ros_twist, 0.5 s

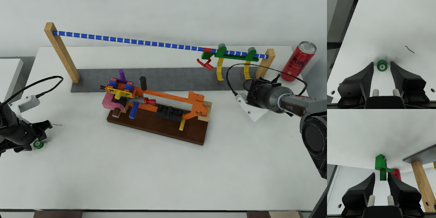R 417 -368 57, 41 -61 -68, 84 53 3, 30. L 273 395 20, 12 7 -99, 52 -85 1, 41. Camera -4 -7 705, 50 2 -87, 1 -100 -1

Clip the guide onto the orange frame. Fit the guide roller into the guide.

right_twist: {linear: {x: 0.001, y: -0.002, z: 0.001}, angular: {x: -0.01, y: 0.00, z: 0.01}}
right_gripper: {position: 0.031}
left_twist: {linear: {x: 0.000, y: 0.000, z: 0.000}, angular: {x: 0.00, y: 0.00, z: 0.00}}
left_gripper: {position: 0.042}
